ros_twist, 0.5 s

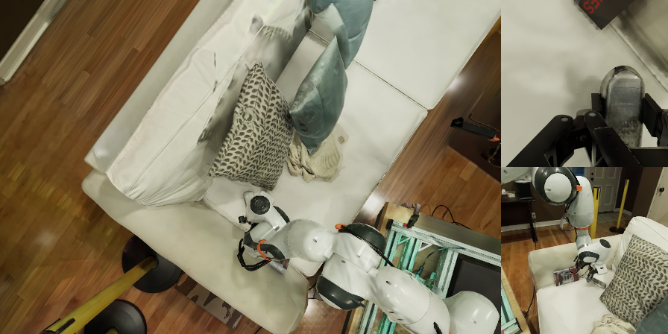R 554 -64 185, -3 26 -97, 88 47 10, 41. Camera 612 -204 1658, 2 -5 -100, -95 -32 0

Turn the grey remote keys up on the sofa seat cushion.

twist: {linear: {x: -0.140, y: 0.047, z: 0.089}, angular: {x: 0.65, y: 0.15, z: -0.31}}
gripper: {position: 0.002}
